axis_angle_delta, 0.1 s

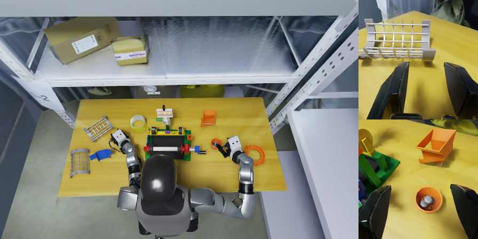R 279 -277 182, 77 41 -49, 45 -89 -4, 62. L 379 305 65, 73 65 -24, 66 -75 0, 38. Camera -82 -38 1116, 46 -2 -89, 0 -100 2

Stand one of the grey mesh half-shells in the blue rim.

right position: -0.3 -0.4 -0.5; rotation: -0.62 0.74 -0.26 1.7; gripper: 6.3
left position: 0.2 -0.3 -0.5; rotation: -0.45 0.85 0.27 1.4; gripper: 3.8
